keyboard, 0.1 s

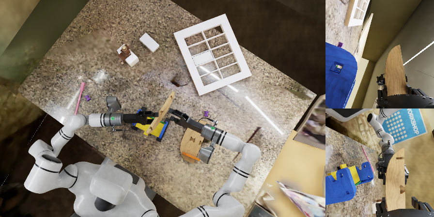R 45 918 76, -86 28 44, -11 -92 38, 61. L -22 924 66, 99 -11 2, -11 -92 39, 49. Camera 1163, 1 99 11, 100 -1 0

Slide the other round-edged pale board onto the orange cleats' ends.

R> a1 w1 L> x43
